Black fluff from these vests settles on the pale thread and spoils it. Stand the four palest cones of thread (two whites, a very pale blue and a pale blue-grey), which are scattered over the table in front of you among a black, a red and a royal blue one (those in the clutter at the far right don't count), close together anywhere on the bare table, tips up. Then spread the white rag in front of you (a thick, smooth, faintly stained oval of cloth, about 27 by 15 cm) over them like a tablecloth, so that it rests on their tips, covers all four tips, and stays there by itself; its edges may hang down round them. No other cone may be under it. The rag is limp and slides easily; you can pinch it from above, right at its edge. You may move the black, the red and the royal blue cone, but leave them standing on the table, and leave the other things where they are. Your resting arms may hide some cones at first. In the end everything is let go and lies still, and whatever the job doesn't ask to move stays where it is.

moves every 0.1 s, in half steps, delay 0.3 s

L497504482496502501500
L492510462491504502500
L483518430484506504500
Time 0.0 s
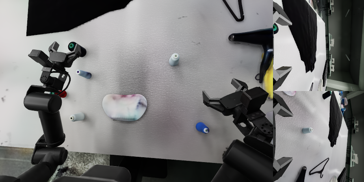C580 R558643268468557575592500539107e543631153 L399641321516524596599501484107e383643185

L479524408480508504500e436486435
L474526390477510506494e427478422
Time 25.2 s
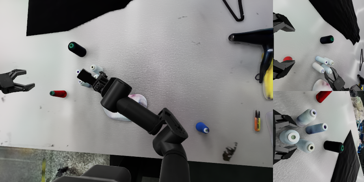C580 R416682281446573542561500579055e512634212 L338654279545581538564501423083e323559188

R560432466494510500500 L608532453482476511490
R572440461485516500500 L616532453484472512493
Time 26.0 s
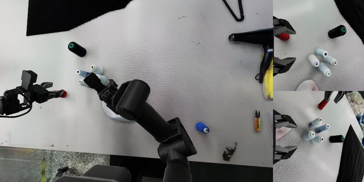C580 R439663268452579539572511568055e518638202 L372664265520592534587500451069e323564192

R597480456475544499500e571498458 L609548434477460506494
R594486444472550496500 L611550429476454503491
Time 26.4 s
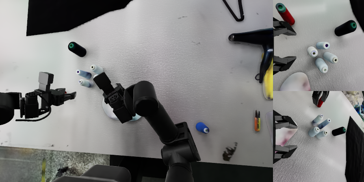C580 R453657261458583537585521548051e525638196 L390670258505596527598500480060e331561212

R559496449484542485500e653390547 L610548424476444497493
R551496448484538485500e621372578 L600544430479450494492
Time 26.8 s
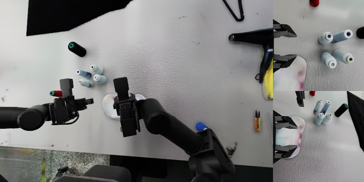C580 R466655252476591535597521511050e551625198 L411679245497599513598501522050e344574230

R561508449478546481495e521356611 L540524470493484496500
R564528452478548481495e500394585 L515514486496492499500
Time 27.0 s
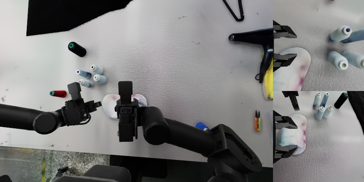C580 R470655247485594532598518496050e560613206 L420683240497600507592500538046e351582235

R564546452476546482500e488438555 L506506493
R541572466483528489500
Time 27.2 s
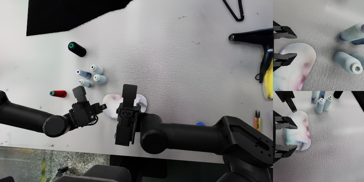C580 R475655242493596526597512479047e562602216 L424685237498600504590500544045e354587236

R518588482491514495500
R510600486495506496500
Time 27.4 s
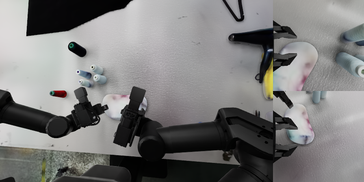C580 R482660237503598517592504461045e562595222 L425686236498600504590500545045e355588236

R505600489
R505578491e484518506
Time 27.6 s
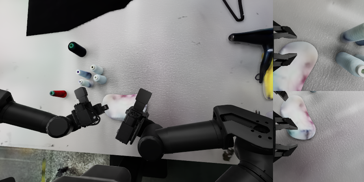C580 R483669236505599514590502456045e561596222 L425686236498600504590500545045e355589236

R504558493e487508509
R502528499
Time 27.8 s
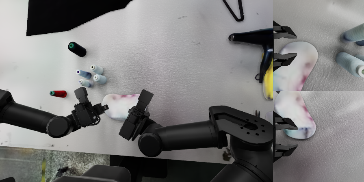C580 R483679236506599514589501455045e559600222 L425686236498600504589500545045e355589236

R503510497
R501502496
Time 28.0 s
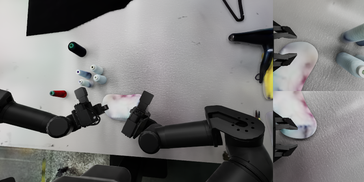C580 R483685235506599514590501456045e557601223 L425686236498600504589500545045e355589236

R501502496
hold
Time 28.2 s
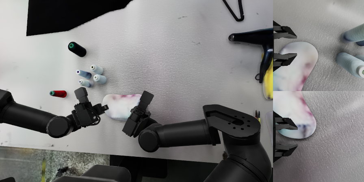C580 R484686235507599514590500455045e557601223 L425686236498600504589500545045e355589236

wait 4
R498514499500500500489 L494514498500498500489
R496528499500498500489 L490526499500498500489
R496538499500498500486 L488538497500500500485
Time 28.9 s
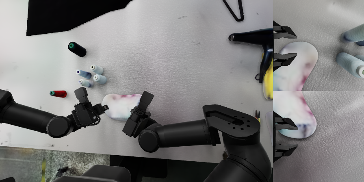C580 R484686235507599513590500456045e557602223 L425686236498600504589500545045e355589236

R498542499500500500491 L490544497500500500490
R501536498500500500495 L493538496500500500494
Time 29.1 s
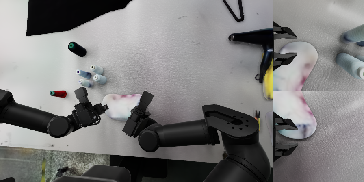C580 R483688235506599514590500456036e556603223 L424688236498600504589500546037e355590236

R501528496 L497530497
R501516498500500500472e491500508 L499516498500500500472
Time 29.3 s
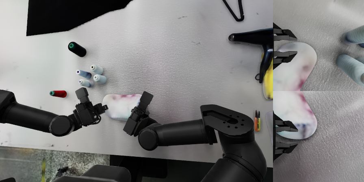C580 R483693235506599514590501456029e555604223 L423693236498600504589500546029e356592235

R498506499500500500472e493496510 L499506498499500502472
R502502499499498498483 L499502498498500501483
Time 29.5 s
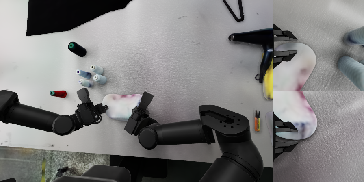C580 R483695235506599514590501456028e554605223 L423696236498600504589500546028e356593235

R500500500500498500491 L502502499498502499491
R502500501500500500491 L500500500500502500491
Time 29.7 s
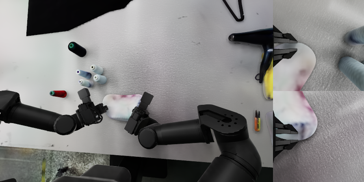C580 R483696235506599514590501456009e554605223 L422696236498600504589500546009e357594235

R502500501501500498491 L500500500500500500491
R500478500 L501480498
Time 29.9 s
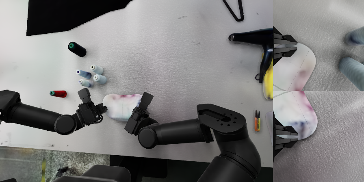C580 R483696235506599514590501456009e553605224 L423696236498600503589501546009e357594235

R498458499 L502460499502500501491
R493446504514494502491 L508446502515506505491
